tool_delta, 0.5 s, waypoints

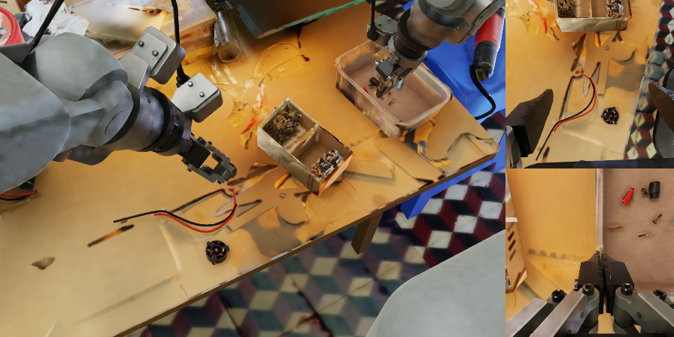R 230 753 647, -11 98 16, 81 -1 58, 5. L -56 619 420, 32 88 34, 73 0 -69, 79. Camera 845, 0 84 54, 100 0 0

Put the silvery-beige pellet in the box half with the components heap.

R500359507497501521495 L500500500500500500501
